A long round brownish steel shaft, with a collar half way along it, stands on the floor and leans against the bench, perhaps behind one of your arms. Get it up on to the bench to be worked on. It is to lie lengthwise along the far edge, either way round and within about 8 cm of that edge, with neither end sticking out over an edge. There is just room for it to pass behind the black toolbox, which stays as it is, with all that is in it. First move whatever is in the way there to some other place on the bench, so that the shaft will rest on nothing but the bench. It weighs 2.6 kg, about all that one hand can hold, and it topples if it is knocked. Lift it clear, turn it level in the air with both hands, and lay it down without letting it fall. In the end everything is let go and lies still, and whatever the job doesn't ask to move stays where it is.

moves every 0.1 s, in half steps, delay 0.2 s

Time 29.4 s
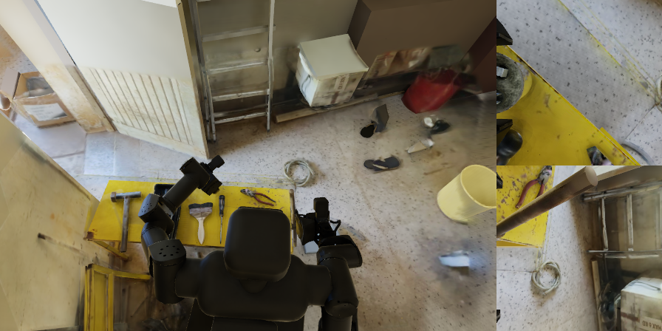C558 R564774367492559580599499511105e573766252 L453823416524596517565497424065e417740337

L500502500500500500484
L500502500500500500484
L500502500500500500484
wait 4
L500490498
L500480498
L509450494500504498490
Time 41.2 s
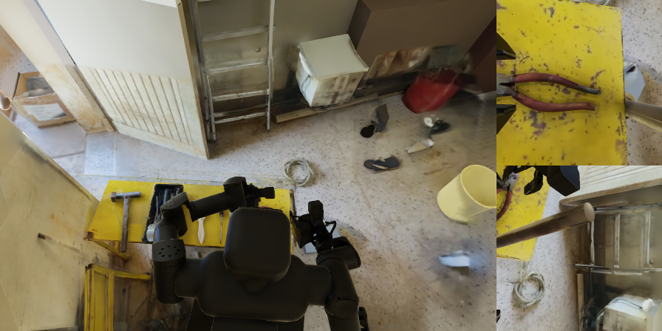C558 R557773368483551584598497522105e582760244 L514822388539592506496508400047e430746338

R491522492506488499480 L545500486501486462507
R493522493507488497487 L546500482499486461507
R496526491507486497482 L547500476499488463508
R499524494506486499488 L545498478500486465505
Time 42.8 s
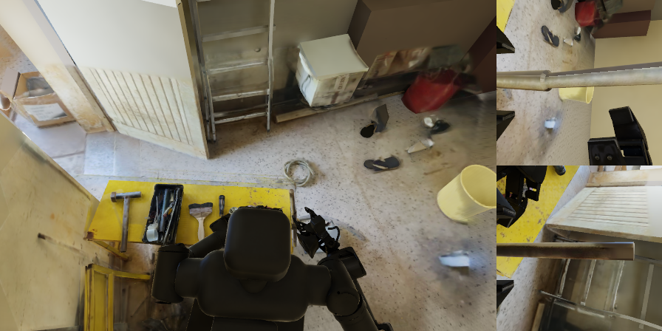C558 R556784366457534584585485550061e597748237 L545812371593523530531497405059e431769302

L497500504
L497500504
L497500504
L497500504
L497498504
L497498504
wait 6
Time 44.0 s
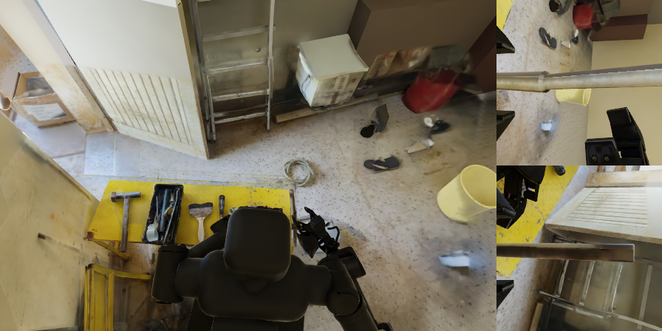C558 R556785366457533584585484550061e597748237 L545812371593521531533496406059e433769302

R497504507 L507502503
R493506515 L517504505
R487510528 L533506510
R481514537 L542510512
R478514541 L544512512
R480512539 L541512512e537492531
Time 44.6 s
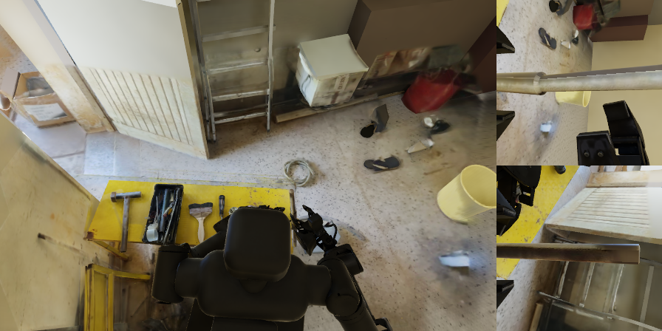C558 R554787370456534583585484551061e597751241 L550813373592521532533496406059e437769304

R484510534 L533510510e527492530
R487508526 L528508505
R493504517 L518506503
R496502511 L512504502
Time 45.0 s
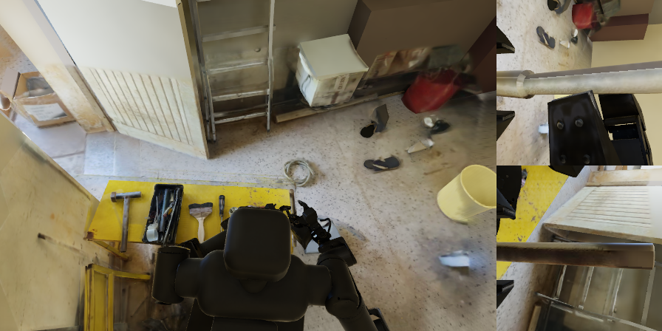C558 R550789377456534583585484551061e595756248 L557814376592521532533496406059e444768308

R497502506500500502460 L506502501500502500460
R499502504500500502460 L505500497500502500460e498496512
R500500502500500500460 L502500498500500500460e496496509
R500500500500500500469 L503502496502502502470
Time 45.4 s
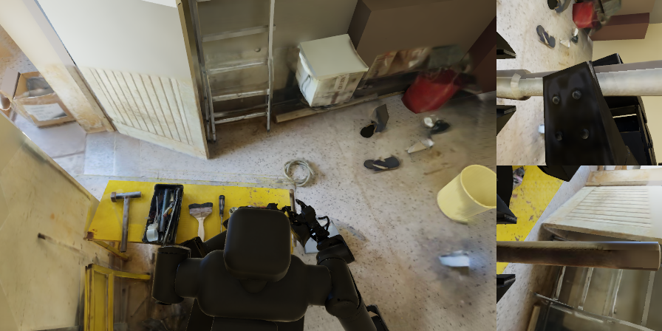C558 R549790379456533583585484551041e595757250 L559815377592522531533496406039e446768309

R500500500500502500480 L505502495500502500480
R500498500500502500480 L505500495500502500480
R500498500500500500480 L503500494500502500480
L503502494
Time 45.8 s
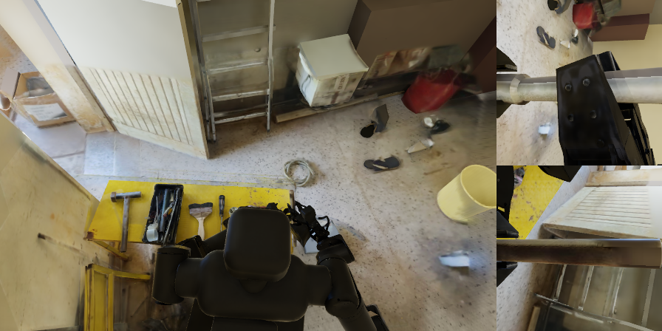C558 R549790379456534583585485551021e595757250 L559815377592522532533496406021e446767311

L505500495
L505500495
L503500494
L503502494
L505500495
L505500495
L503502494
L503502494
L505500495
L505500495
L503502494
L503502494
L505500495
L505500495
L503502494
L503502494
L505500495
L505500495
L503502494
L503502494
L505500495
L505500495
L503502494
L503502494
R506498499 L507500497
R513496498500500502490 L511498498500500502490
R527492497501500504490 L523494498501500504490
R535488496503500507490 L531490496503500507490
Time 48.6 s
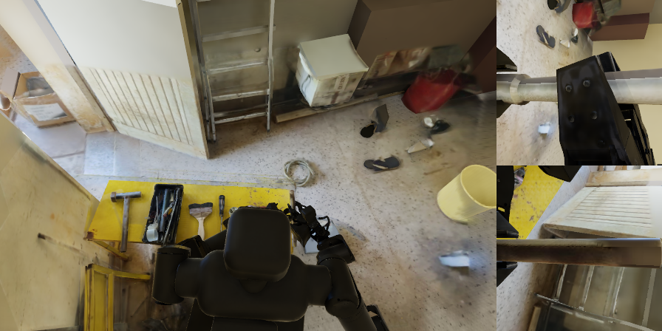C558 R550790378456534583585485551021e595757249 L559815377592522531533496406021e446767311

R542482496503500507490 L535486496503500507490e508490522
R543478496503500507490 L537480497503502507490e507488526
R543470498503502507490 L537472497503502507490
R541462500505502507490 L537462499503500505490
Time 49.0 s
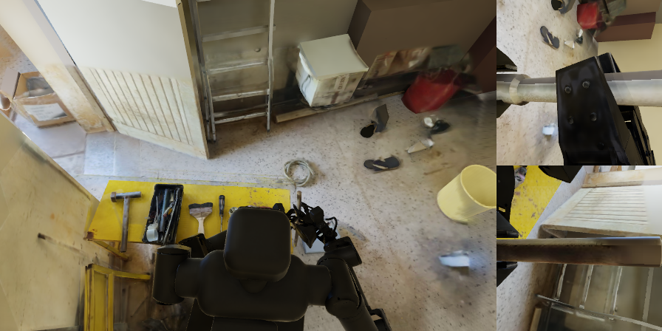C558 R557789377454532583585489552021e597755247 L565814376591526532534497406021e448766313

R530444504505500505490 L530442502
R521426508508500501490 L524424504
R510408514510502500490 L516406513505502495490e480484533
R505400519508502500490 L509398516503502494490e475480538
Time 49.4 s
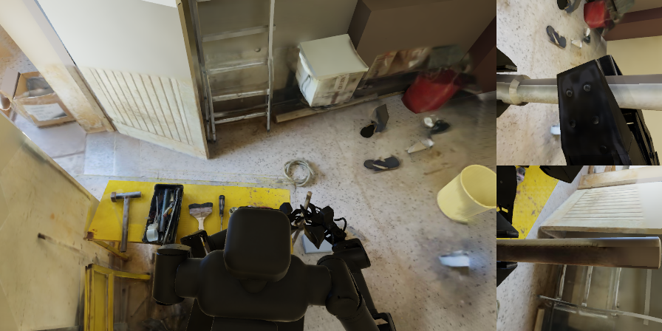C558 R563784375453532582586494551021e599752245 L569810374589532532534499406020e448765315

R499390526508502500490 L506388523505504495490
R496384532511502498490 L503382529505504495490
R495376536511504498490 L502374535505504493490
R495374538511504498490 L502372535505504493490
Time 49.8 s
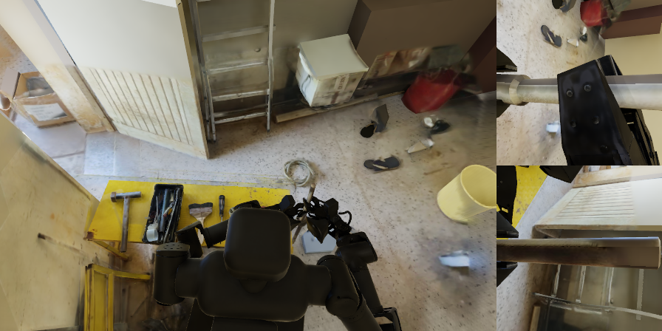C558 R563770378454532583586495550021e602751248 L569796376590533530532499405020e444762321

R493372539511502498490 L501370537505504493490
R493372539513502498490 L501370539505504493490
R493370539513502498490 L499370538505504493490
R491372539511504498490 L499370536505504493490
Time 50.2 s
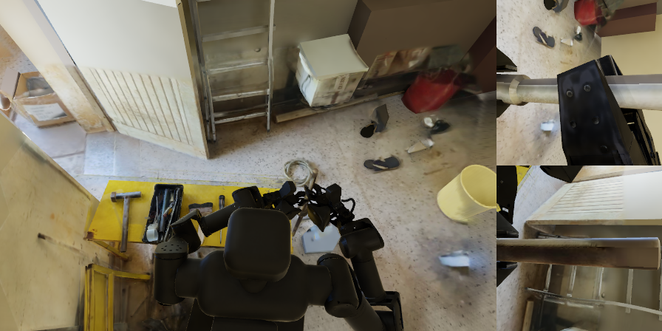C558 R562751384456532584588495548021e605753260 L568777382590533528529499404020e442757329

R490370541513504498490 L499370538505504493490
R492368541512502500490 L498368540505504493490
R492368541512502502490 L497368538505502493490
R490370541512502502490 L497370538505502493490
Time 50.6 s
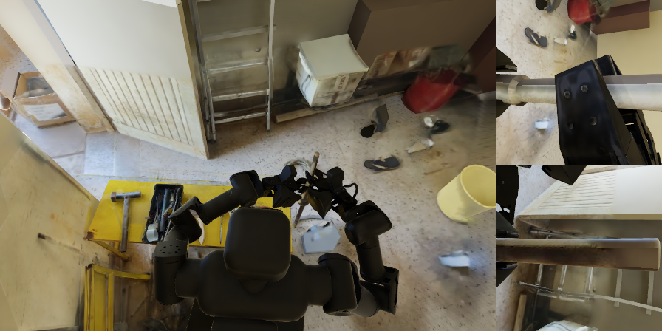C558 R560732390459533585589493545021e606754282 L567758389591533525527500404020e442749337

R490368541512504502490e492444639 L497370538505504493490e503436549
R493368539510504502490e520416610 L497370536505504493490e501430549
R493374537507502503490 L496374534505504493490
R493380537507502503490 L496380532503504494490
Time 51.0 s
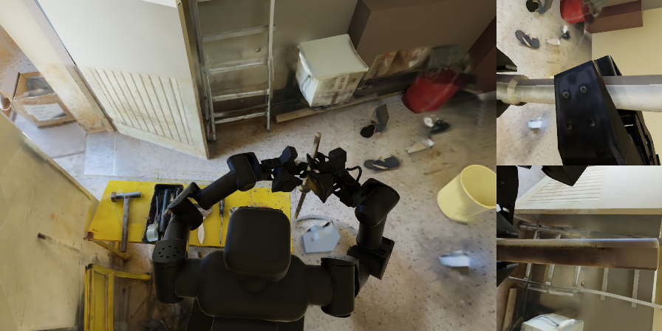C558 R559712397461531587590492543021e604747308 L565738395592533523525500403020e443739345

R494380533506504503490e547390541 L496380530503504494490
R496378530506506503490e559378523 L497378526503504494490
R498384524506506501490 L498384520503504494490e505420529
R498388520506506501490 L499388516503506494490e501416525
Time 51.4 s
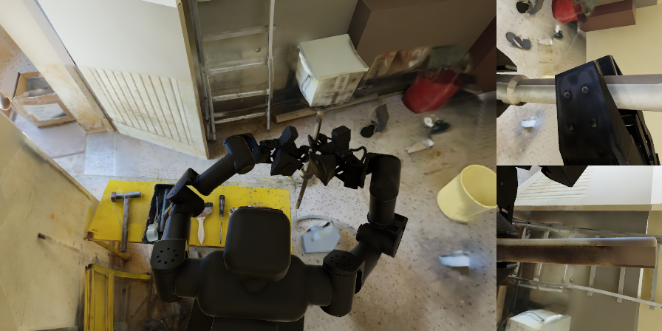C558 R557692403463530588591492541021e610728321 L564718402592532521522500402020e445726352

R500394512506506503490e522400510 L500394508505506497490
R501398506506504503490e522404500 L501396504505504497490
R497404504504504503490 L496404499
R491408504504504503490 L490408498
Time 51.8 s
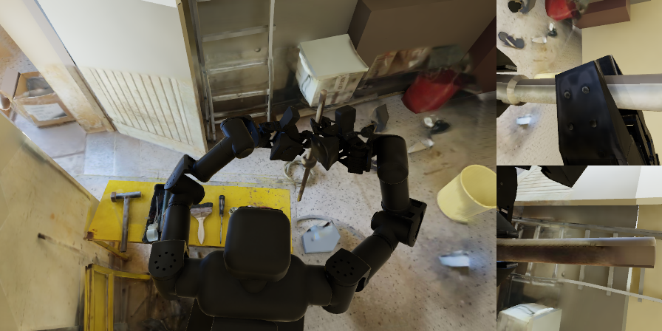C558 R556674406465530589592491538021e615709325 L563700405593532518519501402020e446712357

R483416505505504505490 L482416501503504496490e487436506
R478422506505504507490e490442510 L477422502502504498490e479434504
R472434507503504507490e488448510 L469436502
R470444507503504507490 L465444502502502500490
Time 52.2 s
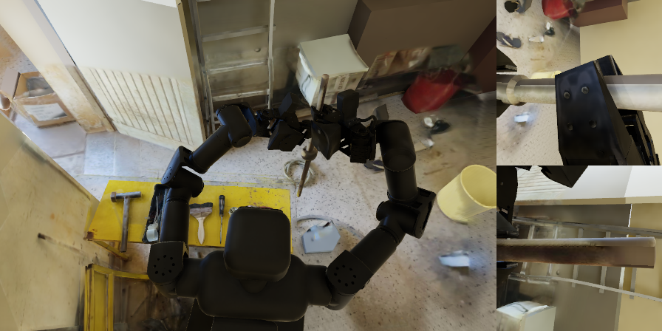C558 R553661407467530590593492537021e614696328 L559687405593532517517500402020e446701358

R464456509503502507490 L459454502
R460462509503502507490 L457462504500502500490
R462476507502502509490 L457474502e462476495
R462484507502502509490 L457482502500502500490e460482495
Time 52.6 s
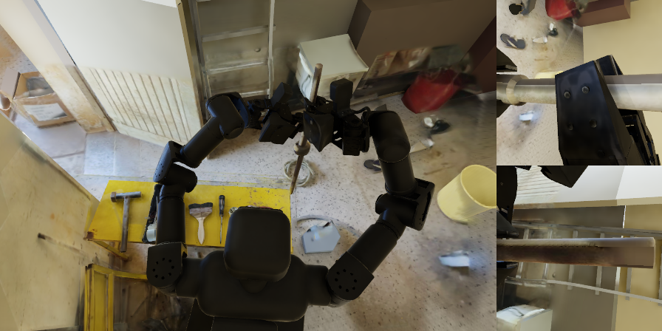C558 R546655409467529590593495536021e611690331 L551681406592535516517500401020e441694358

R468498508501502506490 L463498503
R472506507 L469504504502500500490
R483510505 L479508502
R487510504501502504490 L486508501
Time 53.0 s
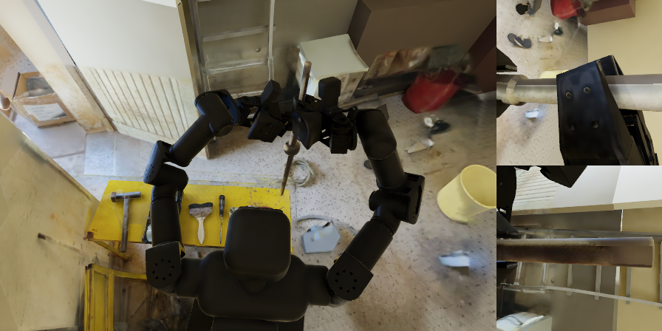C558 R538655410466529590593498536021e607690334 L543682407592537514516499401020e434693357

R493510503 L490508500
R495510503 L494508499
R500506502 L498504500
R502502502 L500500498
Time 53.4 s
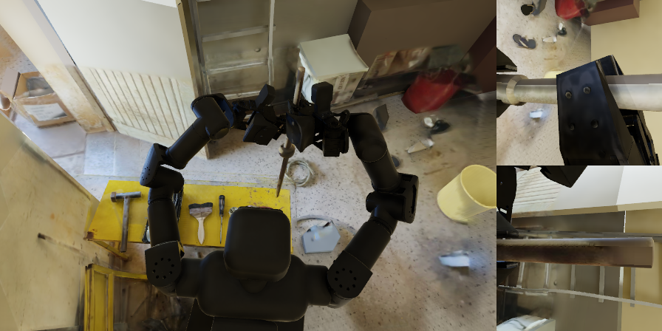C558 R535660410466529589593499536021e607693335 L540687408591538514516499401020e431696357

R504496501 L502494498
R504498501 L502496498
R504498503 L502496498
R504498503 L502496500
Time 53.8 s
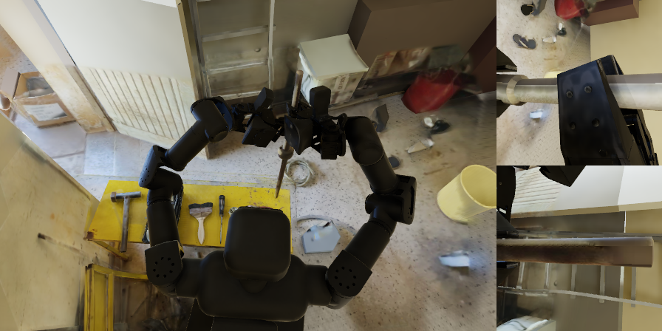C558 R534663410466528590594499535021e607696335 L539689407592537514516499401020e429698356

R504498503 L502496500
R504498503 L502496500
R504498503 L502496500
R504498503 L502496500
R504498503 L502496500
R504498503 L502496500
R504498503
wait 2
L500498500500500502514
hold
L498500500500500500513
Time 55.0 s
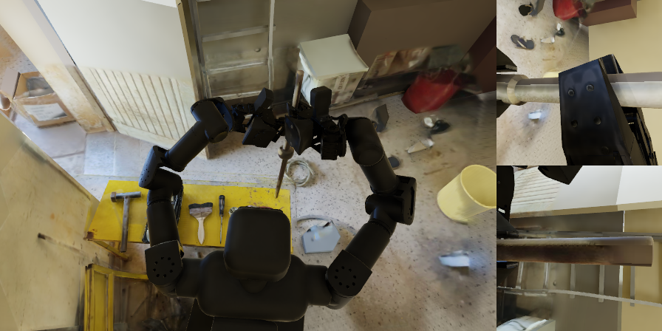C558 R534663410466528590594499535021e607696335 L539689408592537515516500401021e429699356

L498512502498500502505
L492516500498496502522
L486520497498494502521
L483524495498484500534
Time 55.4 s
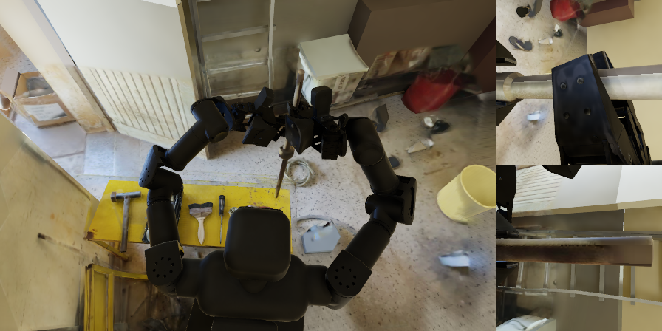C558 R535663411467528590594500535021e607696335 L540687408592536516516501401037e429699356

L482524497498472500524
L483526491498470500520
L484528489500468498510
L486538485500468498505
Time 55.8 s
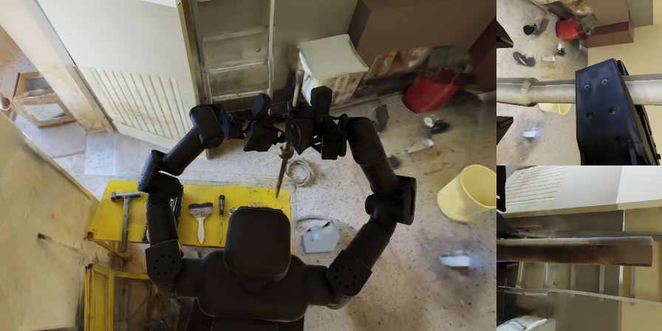C558 R535663411467528590594500535021e607696335 L536690408588535531533502405072e427705355

L489544482498470500500
L491552482498470500500
L491558482500468498500
L495568481500468498500
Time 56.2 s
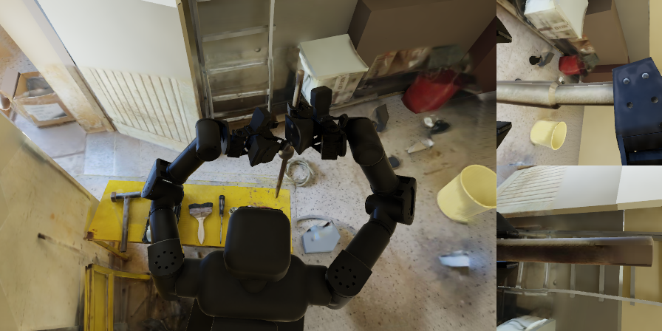C558 R535663411467528590594500535021e607696335 L533696407578532554556502417079e427716353

L500576478500470500500
L504586476498470500500
L506592477498470500500
L509600475500470500500
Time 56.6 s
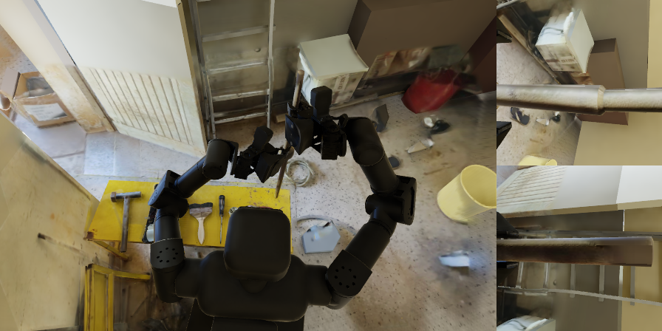C558 R535663411467528590594499535021e607696335 L530707406562529573576502435079e430730349

L511602474500470500500
L515608472498470502500
L517608475498468500500
L519606477498470500500
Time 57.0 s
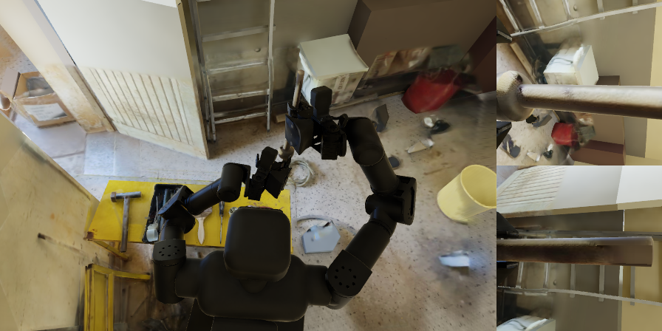C558 R535663411467528590594499535021e607696335 L530723403541526587590501457079e436745340

L520606479498472502500
L517590485497480504500
L517580487495488503500
L510554492498494502500
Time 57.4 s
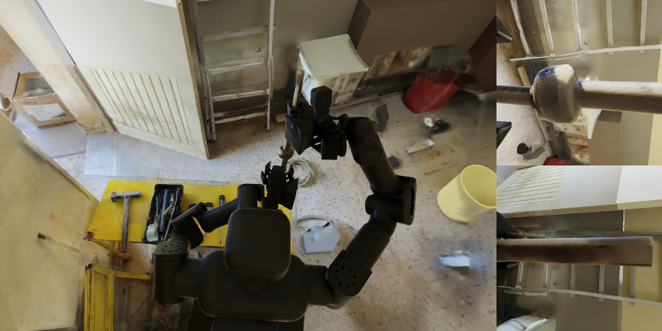C558 R535663411467528590594499535021e607696335 L533741400520524595598499479079e444755331

L510542492
L507526495
L503518496
L503512496
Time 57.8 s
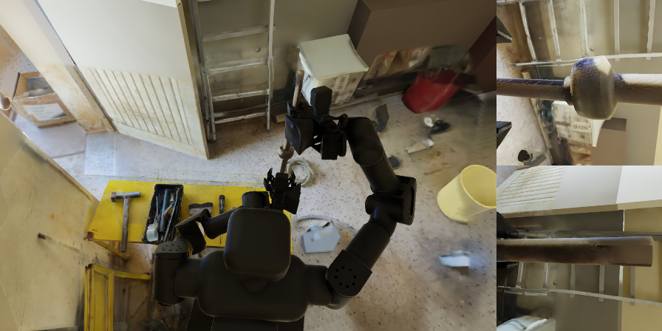C558 R535663411467528590594499535021e607696335 L535748399516524596599498484079e446758327

L503512496
L503512496
L503512496
L503512496
L501510496
L501506496
L500504498
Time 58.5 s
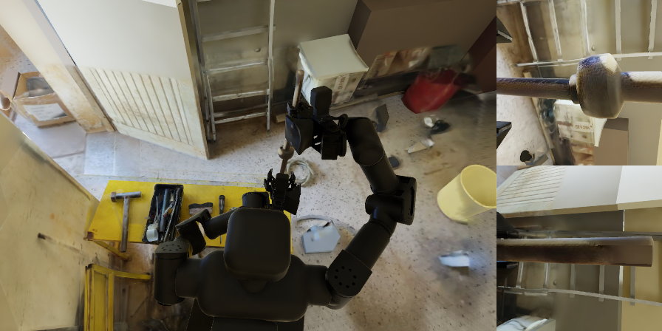C558 R535663411467528590594499535021e607696335 L535750399516525596599499483079e446758327

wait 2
L502504509
L505508519
L506510536500498500489
L505510550500498500489
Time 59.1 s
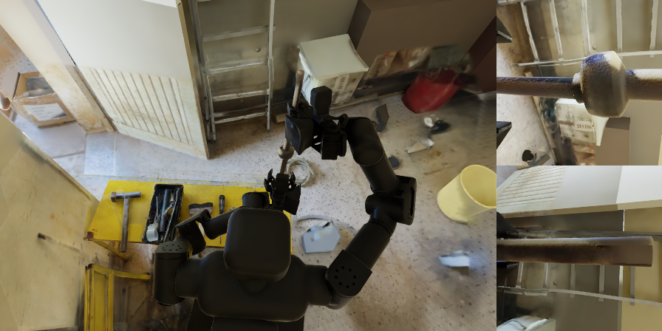C558 R535663411467528590594499535021e607696335 L535751400517525595598500483079e446758327

L503508547500498500484
L502506543500498500489
L503504529500498500494
L498500520
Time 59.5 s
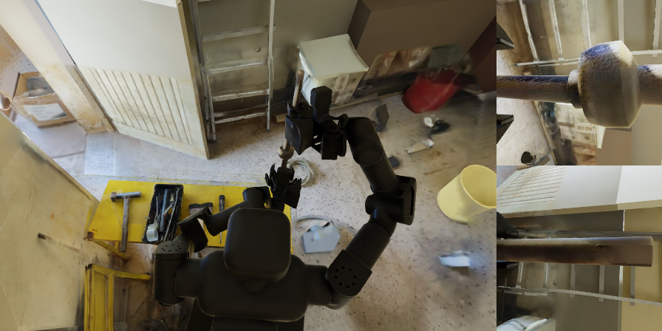C558 R535663411467528590594499535021e607696335 L537753408517526595599500483064e448756329

L500498508500500500460e495488515
L499496504500500500460e493490513
L500498502502500500460
L500500500500500500469
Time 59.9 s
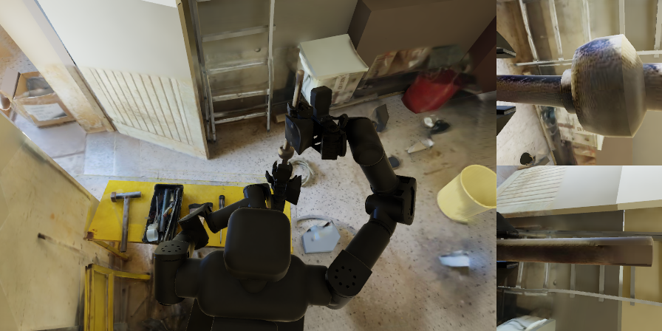C558 R535663411467528590594499535021e607696335 L537754411516526595599499483041e449755331

L500502500500500500479
L500502500500500500479
L500500500500500500479
hold
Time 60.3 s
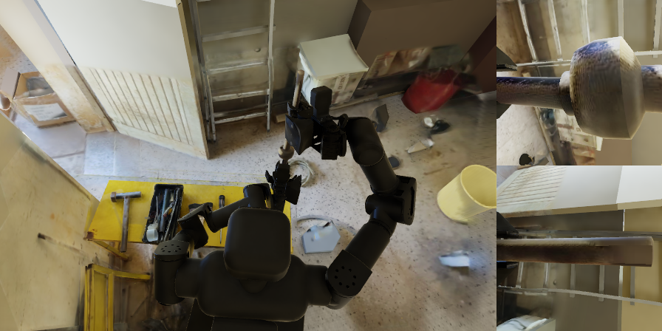C558 R535663411467528590594499535021e607696335 L537754411516526595599500484022e449754332

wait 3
R498494500 L500494500
R498488500 L500488500
R498474502 L495474503
R497460504502502502490 L493460505502502502490
R503456507504506511490 L475456512502506509490e472472531
R511460508505510519490 L460458519503510515490e453464536
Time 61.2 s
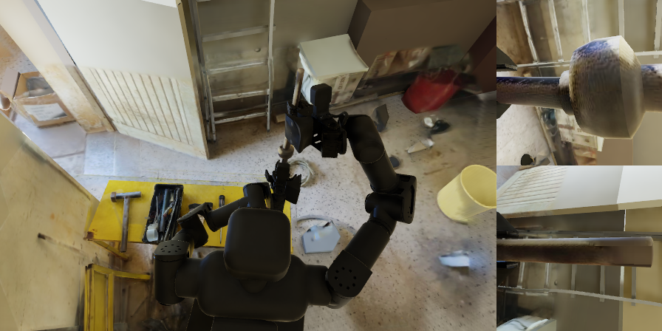C558 R534661411467529590594500535021e606695335 L536752411516527595599500484022e447753333

R520474512503514525490 L445468524506514523490
R526484515503516529490 L438474527505516525490
R523504519502518531490 L429486529503516529490
R521514520500520533490 L425492531501518529490
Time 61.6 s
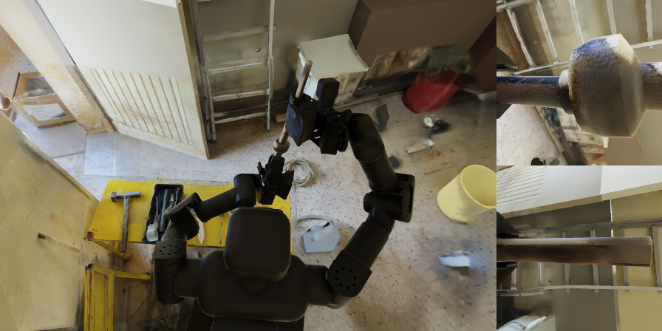C558 R537656414471524593596511527021e605696336 L527746415520528594596513475022e438747338

R514530521498520532490 L418500533499518528490
R510540522498518532490 L416506535499518528490
R504552521496518530490 L414512535499518528490
R502562521496520530490e487562493 L414518533499516528490e437462490
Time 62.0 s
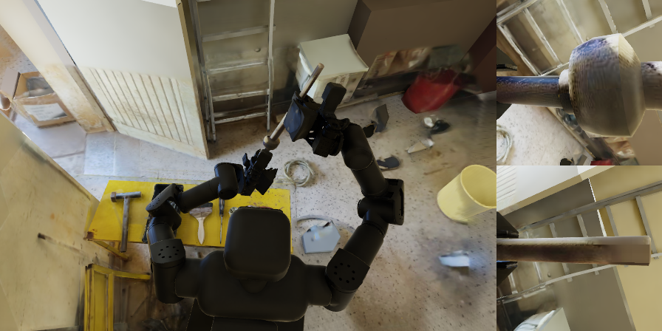C558 R540661418480519596594532513021e604707336 L512748421527535590587532461022e422738341

R498572520494520529490e483564491 L412524532497516528490e445466488
R494582519491518527490 L413528530495516528490
R488588518491516527490 L413530528493514527490
R487592516491516527490 L413532530493512527490
